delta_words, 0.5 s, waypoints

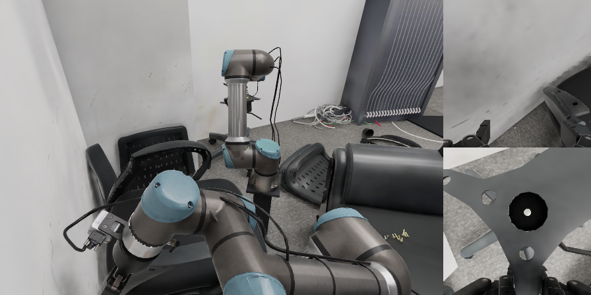R 89 915 1744, 9 99 -7, 100 -9 1, 31. L -217 575 350, -47 88 9, 22 2 97, 88. Camera 1322, 0 57 82, 100 0 0

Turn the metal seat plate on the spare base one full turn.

R left 36 down 3 away 10 tipaway 3 cw 26 tipright 2 close 31
